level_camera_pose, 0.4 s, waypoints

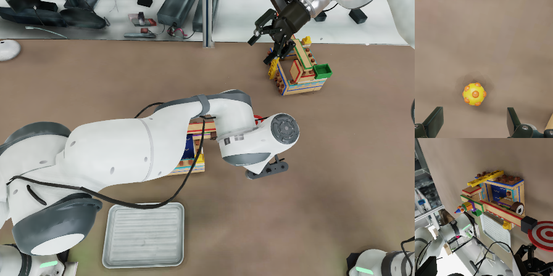R 152 563 568, -69 53 -49, 64 76 -7, 87. L 145 816 362, -8 96 27, -97 -1 -26, 75. Camera 904, 0 89 45, 100 -1 0
R538641392431553451564576493087 L536704340492596527403499474075

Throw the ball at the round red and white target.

R538641392432554451564576494087 L537715343492596528403500474075
